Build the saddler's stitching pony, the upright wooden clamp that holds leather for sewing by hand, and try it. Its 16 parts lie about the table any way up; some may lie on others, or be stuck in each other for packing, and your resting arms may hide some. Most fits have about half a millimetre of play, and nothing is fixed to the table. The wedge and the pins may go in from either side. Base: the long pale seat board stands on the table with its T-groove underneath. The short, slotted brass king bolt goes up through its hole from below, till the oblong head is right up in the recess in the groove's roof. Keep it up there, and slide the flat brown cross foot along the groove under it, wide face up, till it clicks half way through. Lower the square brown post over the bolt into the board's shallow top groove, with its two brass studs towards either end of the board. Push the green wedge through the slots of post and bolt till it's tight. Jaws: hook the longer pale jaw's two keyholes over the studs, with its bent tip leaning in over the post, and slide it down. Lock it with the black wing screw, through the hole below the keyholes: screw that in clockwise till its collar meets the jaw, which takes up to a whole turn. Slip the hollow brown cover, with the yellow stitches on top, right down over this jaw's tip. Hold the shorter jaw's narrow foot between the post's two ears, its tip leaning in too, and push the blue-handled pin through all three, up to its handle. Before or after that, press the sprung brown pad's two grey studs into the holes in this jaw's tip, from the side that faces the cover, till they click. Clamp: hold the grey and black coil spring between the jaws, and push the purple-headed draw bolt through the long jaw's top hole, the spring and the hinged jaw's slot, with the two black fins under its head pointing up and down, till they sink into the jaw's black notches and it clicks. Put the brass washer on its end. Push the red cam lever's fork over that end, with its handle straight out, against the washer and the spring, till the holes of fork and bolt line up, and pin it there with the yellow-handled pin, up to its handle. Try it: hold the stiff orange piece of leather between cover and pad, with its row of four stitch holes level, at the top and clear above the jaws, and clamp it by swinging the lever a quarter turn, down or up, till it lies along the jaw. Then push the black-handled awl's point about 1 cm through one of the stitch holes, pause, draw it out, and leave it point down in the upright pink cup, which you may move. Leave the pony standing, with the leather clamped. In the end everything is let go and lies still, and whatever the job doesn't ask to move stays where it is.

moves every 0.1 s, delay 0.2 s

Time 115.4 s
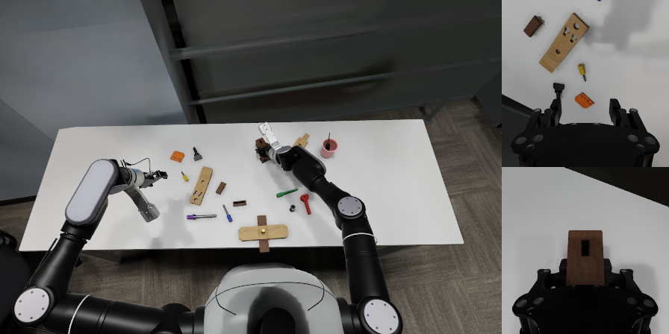C565 R507784406466571562412500452036e570705303 L413732342513593534588473539053e383673242

R500500500
R500500500
hold
R503481499
R505463497
R509458495506496498490
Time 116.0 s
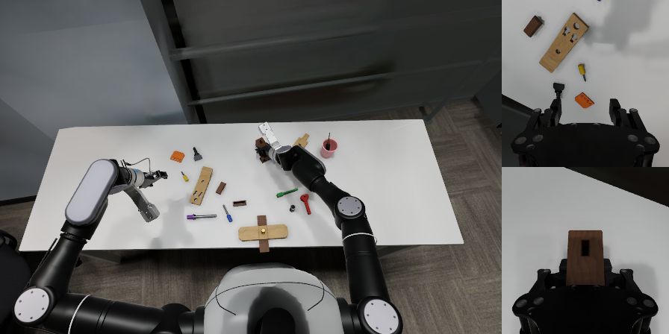C565 R508782405467572561412501452036e573703303 L413732342513593534588473539053e383673242

R510466491512491494490
R514475486513488492490
R513476485513487492490
R514475485513487493490
